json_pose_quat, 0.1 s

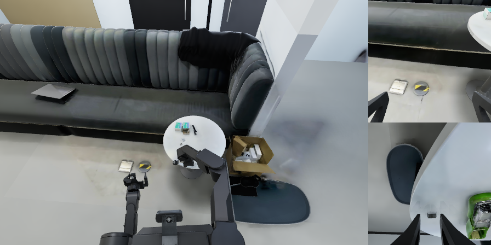R 532 -132 24, 3 -45 -89, 100 7 -1, 23. L 447 237 65, 94 2 -35, 1 -100 -1, 99. Camera -50 -46 1229, 62 -3 -78, -5 -100 0
{"right": {"position": [0.532, -0.132, 0.024], "rotation": [0.167, 0.661, 0.713, -0.161], "gripper": 0.023}, "left": {"position": [0.447, 0.237, 0.065], "rotation": [0.009, -0.820, -0.001, -0.572], "gripper": 0.099}}

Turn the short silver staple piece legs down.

{"right": {"position": [0.537, -0.144, 0.037], "rotation": [0.131, 0.668, 0.724, -0.114], "gripper": 0.024}, "left": {"position": [0.447, 0.239, 0.067]}}
